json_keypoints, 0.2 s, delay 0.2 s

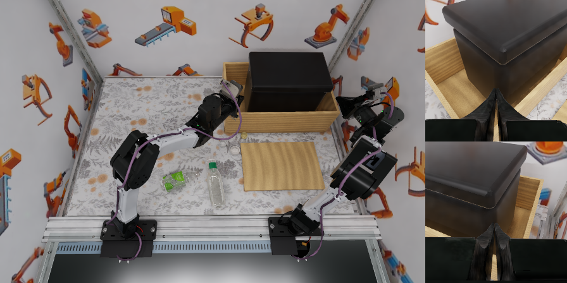R 424 -488 242, 92 39 4, 39 -92 -2, 0. L 435 -118 238, 74 -67 1, -67 -74 0, 0. Camera -160 12 962, 49 -2 -87, -2 -100 1
{"right": {"points": [313.2, -534.2, 237.8, 419.8, -478.4, 242.7, 427.6, -496.8, 242.2]}, "left": {"points": [346.8, -36.8, 235.9, 428.6, -125.2, 237.6, 442.1, -110.5, 237.5]}}

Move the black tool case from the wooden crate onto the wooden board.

{"right": {"points": [314.2, -535.4, 239.4, 420.7, -479.4, 244.5, 428.5, -497.8, 244.2]}, "left": {"points": [347.5, -39.1, 238.1, 428.5, -128.1, 241.5, 442.1, -113.5, 241.4]}}
